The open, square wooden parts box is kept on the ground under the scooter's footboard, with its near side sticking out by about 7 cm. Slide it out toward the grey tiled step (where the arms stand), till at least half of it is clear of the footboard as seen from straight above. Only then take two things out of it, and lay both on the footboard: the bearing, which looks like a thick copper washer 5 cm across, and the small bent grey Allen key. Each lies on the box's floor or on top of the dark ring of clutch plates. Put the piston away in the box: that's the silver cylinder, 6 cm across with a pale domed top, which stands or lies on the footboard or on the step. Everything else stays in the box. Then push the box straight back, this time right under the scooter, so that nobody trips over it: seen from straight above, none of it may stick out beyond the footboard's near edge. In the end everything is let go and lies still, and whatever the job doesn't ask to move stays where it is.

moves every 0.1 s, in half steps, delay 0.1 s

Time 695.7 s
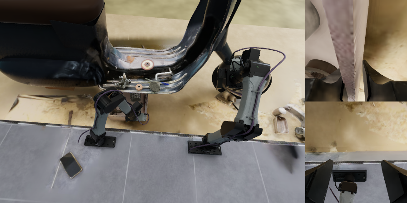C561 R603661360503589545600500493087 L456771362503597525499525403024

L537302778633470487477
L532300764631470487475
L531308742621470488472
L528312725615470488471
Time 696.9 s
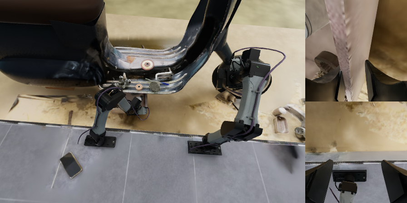C561 R603661360503589545600500493087 L456771376504590542502542409028

L493508511503508512473
L491506513503508512473
L489506513503508512473
L491506513503508512490
L491506513503508512490
L491506513503508512490
L489506513503508512490
L491506513503508512490
L498494506503506512531
L506484500501504514531
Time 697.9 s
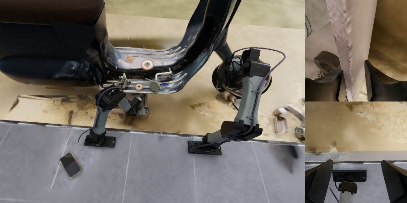C561 R603661360503589545600500493087 L456770376503590543502543410030

L502486500505502514530
L500488502507500510500
L486492505514496505509
L476496506522492504507
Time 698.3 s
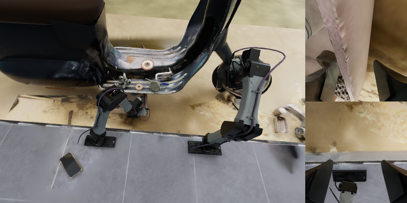C561 R603661360503589545600500493087 L455770375499589545499545411065

L472504508530490502514
L475506516538490499510
L486512525534492500507
L490514531526494498500
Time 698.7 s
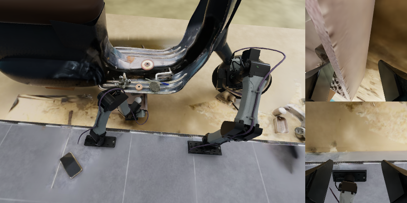C561 R603661360503589545600500493087 L450772374496583555500555416077

L502508536520496497500
L504504534514498497500
L504504526510498499500
L502504524508498501500
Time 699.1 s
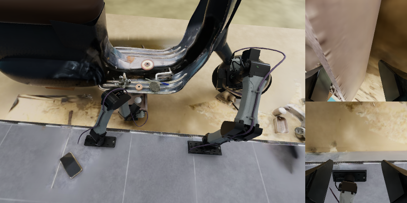C561 R603661360503589545600500493087 L451773376497581559502559419077

L500502522506498502460
L497502518506498502460
L497500516504498502460
L497504512502500502460
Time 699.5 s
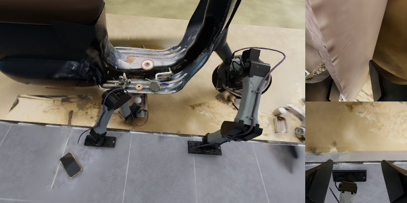C561 R603661360503589545600500493087 L451773377497580560502560420045

L497504512502500502460
L497504512502498502460
L509454547528492494490
L524402583551484486490
L529368600565480483490
L534332618579474479490
L531322626585472478490
L529312634589470478490
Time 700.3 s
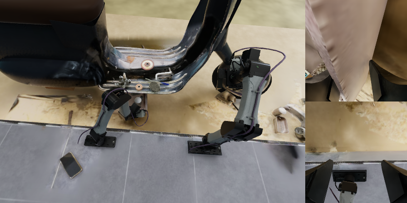C561 R603661360503589545600500493087 L451773377497580559502560420045

L527298653597470477490
L526284669603468477490
L525270691608472474490
L523254713616474474490
L518240733626474471490
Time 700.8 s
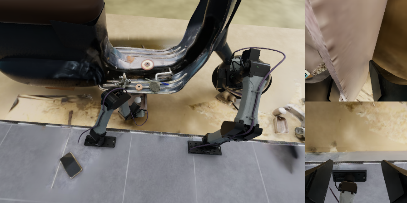C561 R603661360503589545600500493087 L450772380498580560501560420044

L517226745638474468490
L516234737642472468490
L514244732644474468490
L509260722638474468490
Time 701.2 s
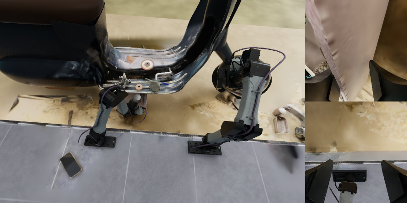C561 R603661360503589545600500493087 L449770385500578563499563422046

L505276716634474469490
L502288708628474471490
L502300704624474471490
L503328690612478474490
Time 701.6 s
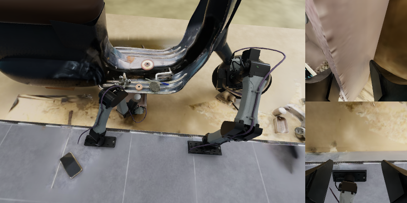C561 R603661360503589545600500493087 L449770386500577564499564423046

L504356676601482479490
L499392654585488484490
L495430631570492491490
L489464601554496496490
L485494569536498502490
L500500500500500500490
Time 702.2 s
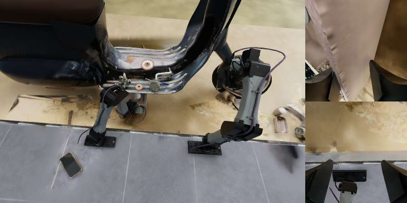C561 R603661360503589545600500493087 L449771388501575567498567426046

L500500500
L500498500
hold
L500496498500498502532
L502492494500494502532
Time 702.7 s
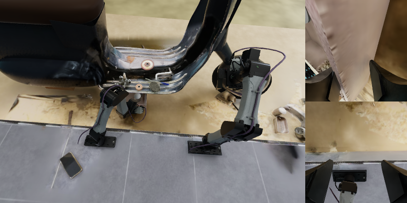C561 R603661360503589545600500493087 L449771388501574567498567426047

L502494496500494502530
L500502494
L497514492494498500500
L495522492492498501500
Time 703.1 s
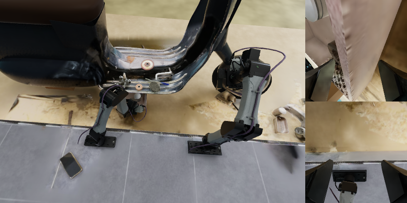C561 R603661360503589545600500493087 L449769390499572569499569428077

L495528492490498501500
L493532490490498501500
L493534486488498503500
L493534488490498501500
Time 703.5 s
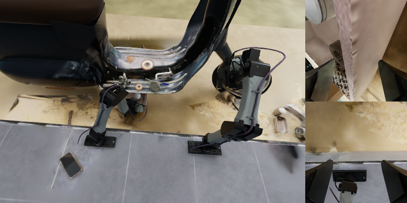C561 R603661360503589545600500493087 L449768391499572569499569428077

L491534487490498501460
L491534487490500501460
L492524495496498502460
L492510507502496502460
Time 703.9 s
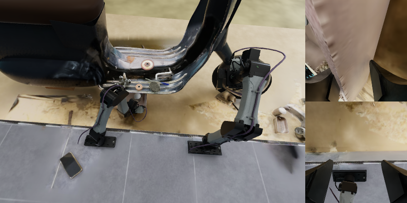C561 R603661360503589545600500493087 L449771388499576565499565424046

L492510507502496502460
L492510507502496502460
L507452546530490492490
L520394585555482482490
L525354603571478477490
L528314620584474472490
L529298630592472470490
L528282640600470469490
L525256657612468466490
L520230673624466463490
L515224681634466463490
L509218690642468460490
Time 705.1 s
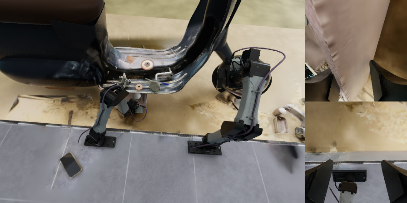C561 R603661360503589545600500493087 L449771389499576565499565424046

L507234686640470462490
L505248684636472463490
L504262678630472465490
L504276674624474465490
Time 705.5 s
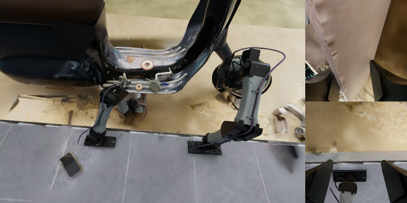C561 R603661360503589545600500493087 L449771390500575566498566425047

L505306660612478470490
L506336646600482473490
L502378622583488480490
L499422594563492488490
L492462561544496495490
L488496529526500500490
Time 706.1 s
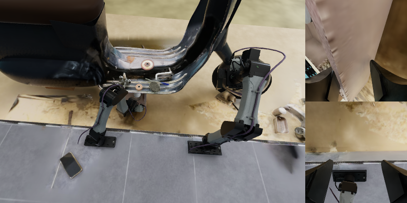C561 R603661360503589545600500493087 L448770392501572569497569428047

L490490527524498500490
L490490529524496500490
L490488529524496500490
L490488529524496500490
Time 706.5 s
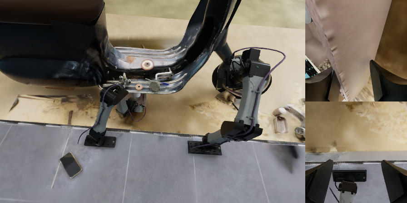C561 R603661360503589545600500493087 L448770392501572569497569428047

L490488529524496498490
L490488529524496500490
L490488529524496500490
L490488529524496500490
L497490512512496499532
L502492494500498500532
L498494496500498500530
L493512482492500501500
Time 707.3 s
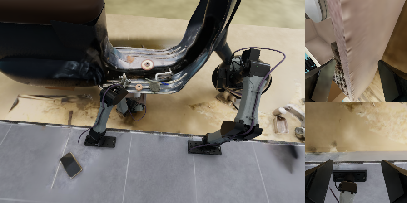C561 R603661360503589545600500493087 L449767395500569573498573431078

L485526481492500501500
L477532484492500501500
L473534486494500500505
L469536488494500500505
L467538488494500498500
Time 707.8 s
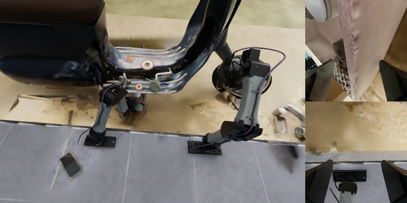C561 R603661360503589545600500493087 L448767395500568573497573432084

L469540486492500499500
L471540486494498498460
L473538486494498498460
L474528494498496500460
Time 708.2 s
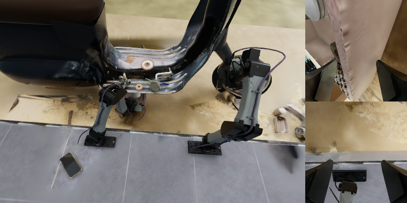C561 R603661360503589545600500493087 L447770392503572569495569428047

L474512508504492500460
L474512508504492500460
L474512508504492500460
L489446547533486490490
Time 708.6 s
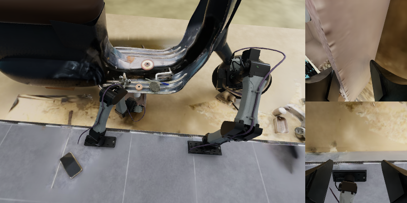C561 R603661360503589545600500493087 L447770392503572569495569428047

L502380588561480480490
L505334606578476473490
L509286624596470467490
L511268632602472465490
L514248641612470462490
L514222651623468457490
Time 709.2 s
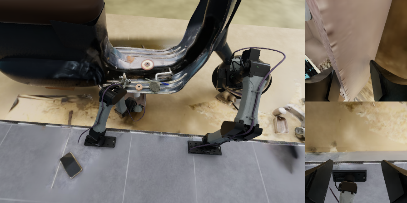C561 R603661360503589545600500493087 L446769393502572570496570428047

L515196663637468454490
L515194665643470452490
L514192669651472451490
L514200671651474451490
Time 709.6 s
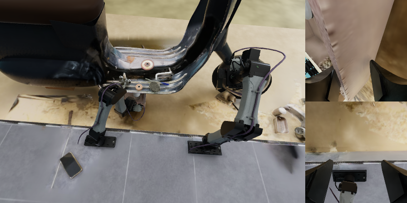C561 R603661360503589545600500493087 L446769393501571570496570429047

L514210673649476452490
L516228667643476454490
L515260655631480455490
L515318627610484460490
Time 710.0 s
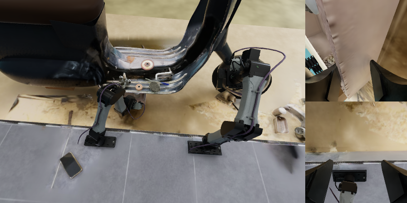C561 R603661360503589545600500493087 L446762399500563578498578437046

L513370603586490468460
L510436563557496478460
L506504526525502486464
L497558480496506496477
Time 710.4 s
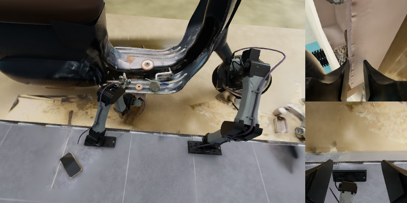C561 R603661360503589545600500493087 L445756405498551586500586449000

L500500500500500500505
L500500500500500500505
L495524484488502505505
L498550474482506503505
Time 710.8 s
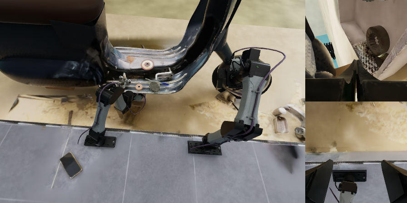C561 R603661360503589545600500493087 L446741413496535594504594465000

L497582460472508504505
L499584462474508502505
L501584462474510500505
L501584462474510500505
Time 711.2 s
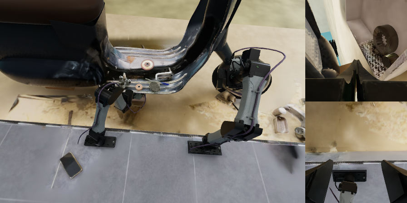C561 R603661360503589545600500493087 L446741413494535594503594466000

L503586462472510500505
L503586462472510500505
L503584458474510498500
L503584456476510498500
L504590444478510498500
L503594432478510496500
L507604403474514496507
L514614381468520498507
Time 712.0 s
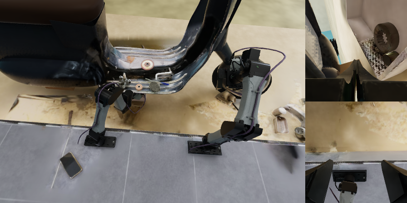C561 R603661360503589545600500493087 L445741409493533594503594467003

L526616356458530501516
L527612342448538504514
L523596336444540506525
L527576338444540506517
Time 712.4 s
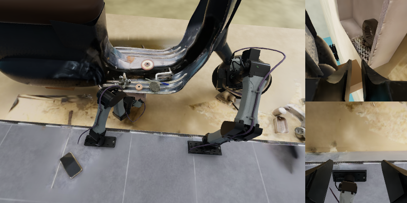C561 R603661360503589545600500493087 L448743393504540591496592460029

L529572342442540508531
L523580340439538512521
L512584351439534516529
L502586360441530518517
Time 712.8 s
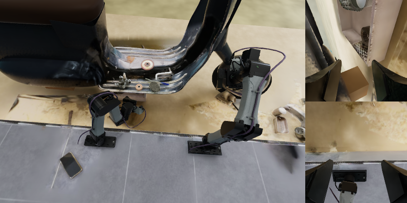C561 R603661360503589545600500493087 L456736381517544588492590457060

L495590376445526520521
L490596386447522520511
L483602403451518519510
L480602413453516519500
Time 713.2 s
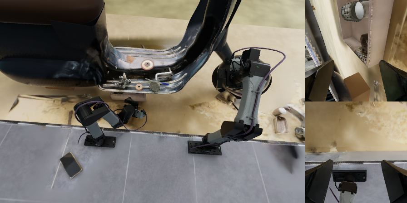C561 R603661360503589545600500493087 L462731374526547585490588454083

L471606424455514521500
L469606428457512521500
L469608432459512521500
L469608432459512521500
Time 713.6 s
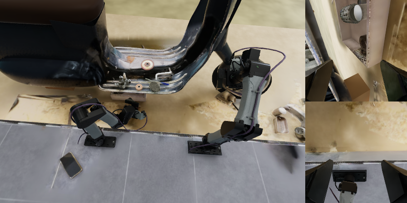C561 R603661360503589545600500493087 L462731373526548584489588453084

L469606434459512519500
L469606434459512519500
L469606434459512519500
L469606434459512519500
L471606434459512519500
L476596440463510519500
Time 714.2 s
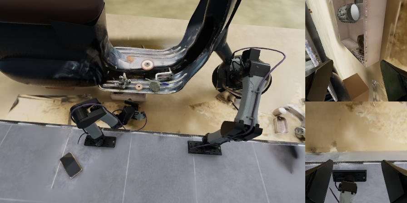C561 R603661360503589545600500493087 L460735370526552581487585449084

L485576455471510514500
L490562465477508510500
L488560467477508512500
L488558469479506511500
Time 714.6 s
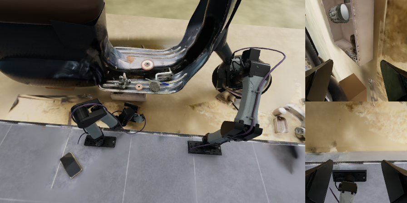C561 R603661360503589545600500493087 L459738368525555579485583447084

L490556469479506509500
L488554469479506509500
L490554469479508509500
L490554469479508511500
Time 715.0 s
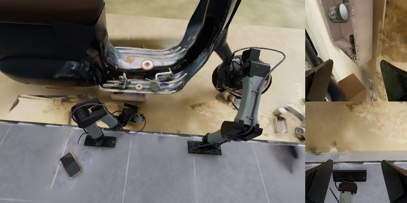C561 R603661360503589545600500493087 L459738368525556579485583446084

L490554471479508511500
L488552471479508511500
L490552471479508511500
L488552471481508511500
L490552471481508511500
L490552471481506511500
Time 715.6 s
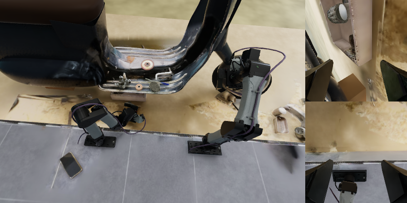C561 R603661360503589545600500493087 L459738368525556579485583446084

L490552471481508509500
L490552471481506509500
L488552471481506509500
L488552471481506509500
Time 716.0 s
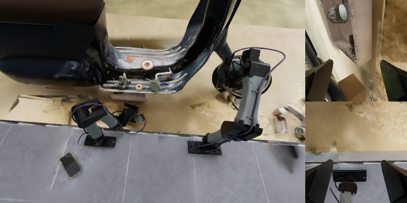C561 R603661360503589545600500493087 L459738368525556579485583446084

L488552471481506511500
L490550471481506511500
L488550471481506511500
L488552471481506511500
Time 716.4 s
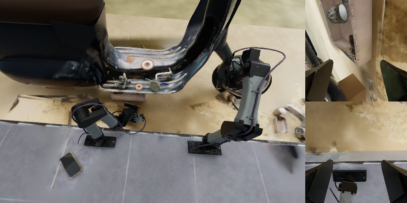C561 R603661360503589545600500493087 L460738368526556579485583446084

L488550473481506511500
L488550473481506511500
L488552473481506511500
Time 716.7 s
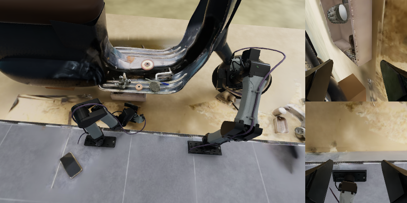C561 R603661360503589545600500493087 L460738368526556579485583446084

done
